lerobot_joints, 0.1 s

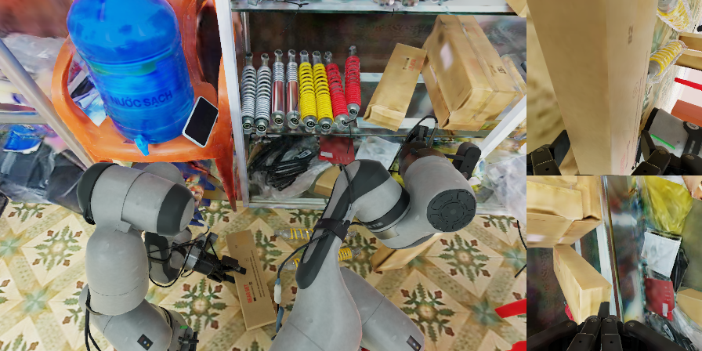R joints -46 -77 18 -159 46 136 56, 367 -409 562, 82 -25 -52, -50 15 -85, 0. L joints -37 22 22 -164 -93 110 78, 180 48 44, -22 -85 -48, 14 -51 85, 80. Camera -119 -43 1143, 56 0 -83, -1 -100 -1
{"right_j1.pos": -45.8, "right_j2.pos": -76.8, "right_j3.pos": 17.9, "right_j4.pos": -159.5, "right_j5.pos": 46.2, "right_j6.pos": 136.1, "right_j7.pos": 55.7, "right_grip.pos": 0, "left_j1.pos": -36.6, "left_j2.pos": 22.1, "left_j3.pos": 22.0, "left_j4.pos": -163.6, "left_j5.pos": -92.5, "left_j6.pos": 110.1, "left_j7.pos": 78.2, "left_grip.pos": 90}

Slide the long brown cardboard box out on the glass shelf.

{"right_j1.pos": -45.8, "right_j2.pos": -76.9, "right_j3.pos": 17.9, "right_j4.pos": -159.5, "right_j5.pos": 46.2, "right_j6.pos": 136.1, "right_j7.pos": 55.7, "right_grip.pos": 0, "left_j1.pos": -32.1, "left_j2.pos": 18.2, "left_j3.pos": 29.0, "left_j4.pos": -165.7, "left_j5.pos": -81.9, "left_j6.pos": 108.7, "left_j7.pos": 78.6, "left_grip.pos": 89}
